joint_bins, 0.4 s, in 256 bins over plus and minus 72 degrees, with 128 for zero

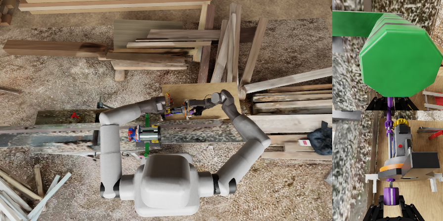R joints 73 51 -95 -73 29 5 61, 454 -202 118, -3 50 -87, 100 5 -1, 27. L joints -94 4 127 -69 114 -42 34, 442 6 99, 3 -10 -99, 100 6 2, 11. Camera 55 -8 1349, 32 0 -95, -3 -100 -1

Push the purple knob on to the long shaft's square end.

128 127 128 127 128 129 127 0 128 128 128 128 128 128 128 0
